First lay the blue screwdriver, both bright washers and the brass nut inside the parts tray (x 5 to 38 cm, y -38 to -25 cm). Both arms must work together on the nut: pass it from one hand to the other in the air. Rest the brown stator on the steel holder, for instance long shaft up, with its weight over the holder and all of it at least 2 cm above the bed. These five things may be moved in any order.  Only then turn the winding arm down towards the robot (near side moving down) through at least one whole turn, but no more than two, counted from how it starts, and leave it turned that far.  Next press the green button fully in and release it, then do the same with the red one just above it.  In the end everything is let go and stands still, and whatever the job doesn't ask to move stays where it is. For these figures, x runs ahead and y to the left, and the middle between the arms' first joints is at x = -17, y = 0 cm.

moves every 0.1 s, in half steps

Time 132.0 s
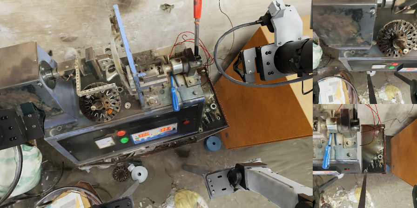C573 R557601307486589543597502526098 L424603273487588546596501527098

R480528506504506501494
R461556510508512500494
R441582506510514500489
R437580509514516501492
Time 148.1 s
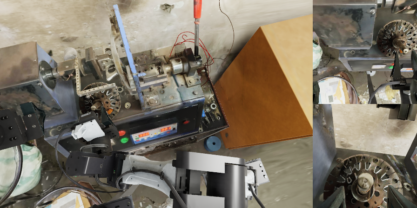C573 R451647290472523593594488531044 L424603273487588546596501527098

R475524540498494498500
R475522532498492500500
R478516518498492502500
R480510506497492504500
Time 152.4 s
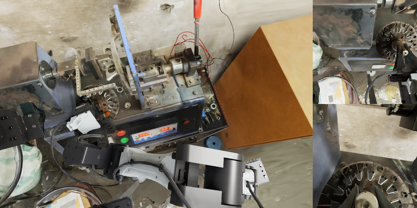C573 R447646294468525591593488536016 L424603273487588546596501527098

R510488510503506505490
R510484510505506507490
R508478512506508511490
R507474514506508511490
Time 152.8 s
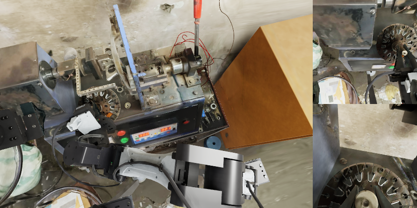C573 R447647293468527591592486537016 L424603273487588546596501527098

R508474512506510511490
R509474514506510511490
R508474512506508511490
R508476512506508511490
R506476509506508511490
R507476508506508511490
R505478505506506509490
R503480505504506509490
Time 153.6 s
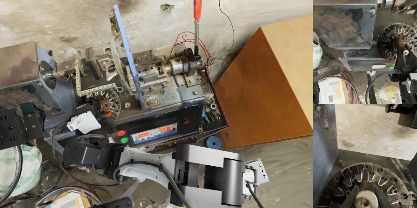C573 R448646294469525592593486535016 L424603273487588546596501527098

R501482504504502509490
R498486502502500509490
R496486501502500509490
R496488499500498508490
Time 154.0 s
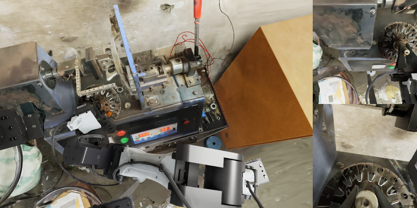C573 R448646294470524592593487534016 L424603273487588546596501527098

R496490499500498508490
R496490499500498508490
R496490499500498508490
R494490501500500508490
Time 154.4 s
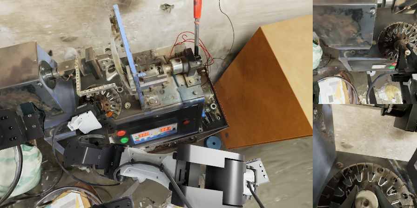C573 R449645294470524592593486534016 L424603273487588546596501527098

R494490501500500508490
R492490500500500508490
R503486486497498505490
R512480472491498504490
R532476456479498502490
R545478442469498500490
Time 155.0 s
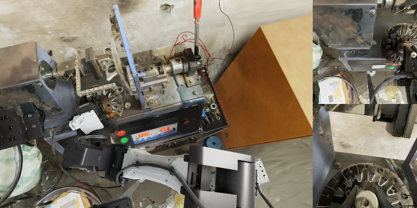C573 R452640292471527592594490533016 L424603273487588546596501527098

R558490428456498495490
R567508424447496489490
R581526427441496481490
R590532431436496474490
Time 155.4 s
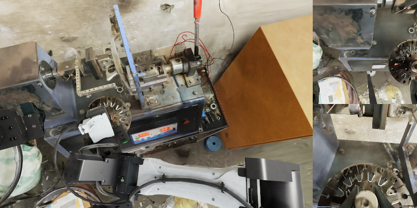C573 R462634282468546583593499536016 L424603273487588546596501527098

R608526443437498468490
R620514452440500467490
R629506472450502467490
R635504491456502464490
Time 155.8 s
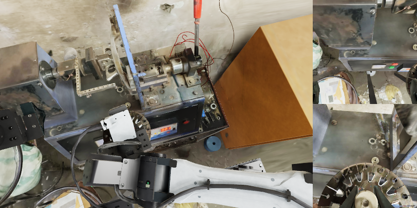C573 R478630276470566568592503538016 L424603273487588546596501527098

R637512521467504460490
R640524535473500453490
R629538548480496451490
R620548554480490449490
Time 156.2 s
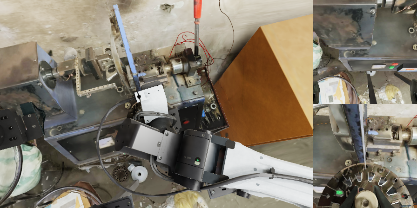C573 R497621286477570568595500532016 L424603273487588546596501527098

R595552563483488454490
R571550572486484460490
R538544584489484473490
R507538593491482484490
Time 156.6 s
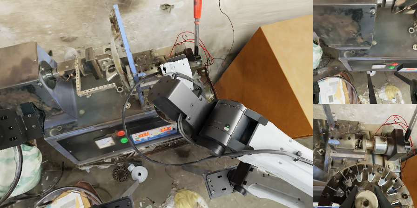C573 R513620302489571570595487528016 L424603273487588546596501527098

R472530604494480499490
R446526613498480508490
R417524622500478518490
R398512628504478527490
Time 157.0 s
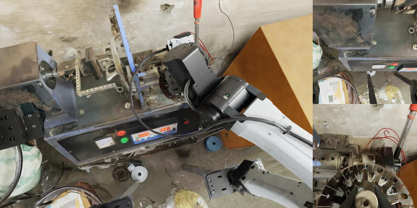C573 R516622316490569572595485527016 L424603273487588546596501527098

R391500618506480532490
R389490610509480537490
R400494587509480533490
R411506571506482528490
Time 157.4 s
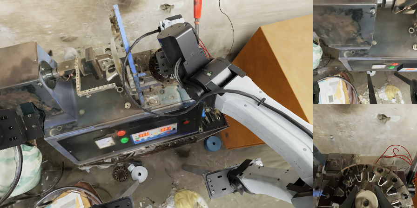C573 R509623331484564575596493527016 L424603273487588546596501527098

R424510549501482523490
R433512537498482518490
R437506530498482518490
R439500528500482518490
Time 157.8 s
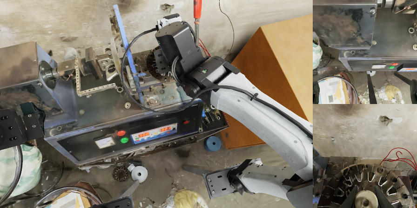C573 R508625332483564575596493527016 L424603273487588546596501527098

R439498528500482518490
R439498528500484518490
R442498525500484518490
R447494519502486519490
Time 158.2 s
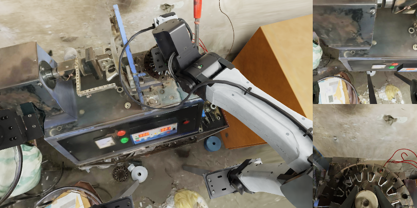C573 R505627334480565573595495530016 L424603273487588546596501527098

R459488512503488517490
R467480509505492515490
R475474511507494514490
R481474512510498512490
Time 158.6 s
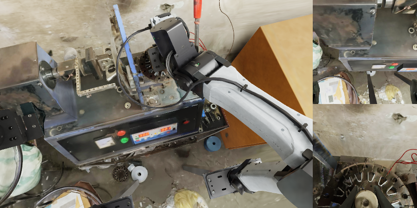C573 R502627334475566571594499534016 L424603273487588546596501527098

R485478511510498510490
R489480512509500508490
R489480512511500508490
R489480512511500508490
R493490513516500510490
R495500515520500510490
R497508514524500511490
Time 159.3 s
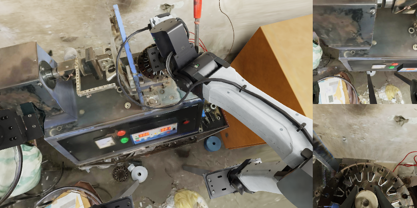C573 R501628335473564572594500535016 L424603273487588546596501527098

R499514512522500511490
R502508509521502508490
R499496512520502510490
R509514498508502500490
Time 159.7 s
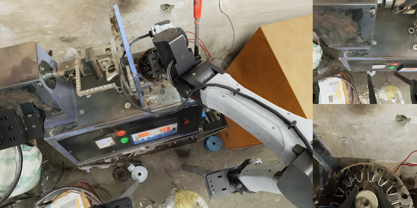C573 R501633335472562573594500535016 L424603273487588546596501527098

R523544480492500488490
R532578464480500479490
R541610449469498471490
R543608452469498471490
R541608451469498471490
R541606451471498471490
R541606451471498471490
R541606451471498471490
R541606451471498471490
R528556473487500483490
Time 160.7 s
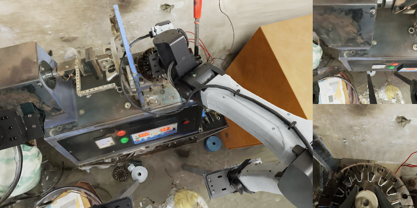C573 R501633335472561574593500535016 L424603273487588546596501527098

R513504495503502496490
R513504495
R513506495
R513506495
R513506495
R513506495
R513506495
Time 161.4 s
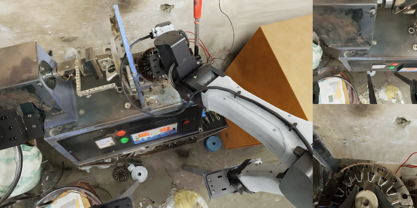C573 R501633334471560575593500536016 L424603273487588546596501527098

R511506496499504496490
R511506496499504496490
R509506498
R509506498
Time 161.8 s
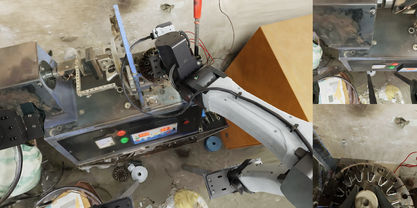C573 R502633334472560575593499536016 L424603273487588546596501527098

R507506497
R504506499
R502506498
R502506498
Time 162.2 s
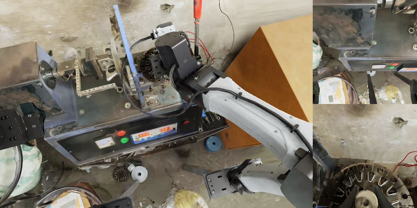C573 R502633334473560575594498535016 L424603273487588546596501527098

R502506498
R500506498
R500506498
R506522493491500494490
R509540486486498491490
R509540486486498491490
R509540486486498491490
R509538486486498491490
R509540486486498491490
R509538486488498491517
R509538488488498491517
R507536487488498491515
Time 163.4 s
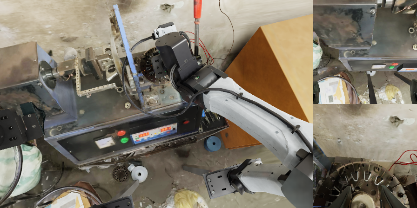C573 R504633334476561576594496533031 L424603273487588546596501527098

R497534487487496495500
R492528488490494500500
R487522493493494503500
R484508499497496505516
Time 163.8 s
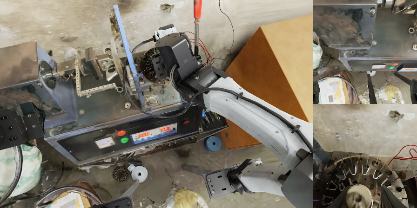C573 R505635333477564574594495534035 L424603273487588546596501527098

R483496505503496507516
R485474503506498509509
R486452499512498513500
R489446492512498513500
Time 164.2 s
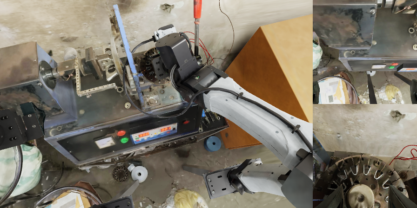C573 R504634333476563574594496534048 L424603273487588546596501527098

R495442485510500510500
R509446455511508508500
R520458424507516506500
R520490394507522504500
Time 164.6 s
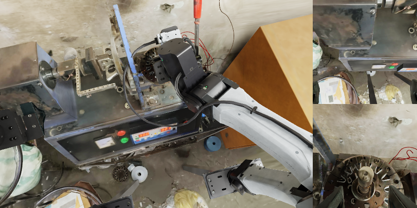C573 R505628328475559577594497533048 L424603273487588546596501527098

R518516385507528504500
R514542384508532502500
R511550390510534500500
R497548397512536502496
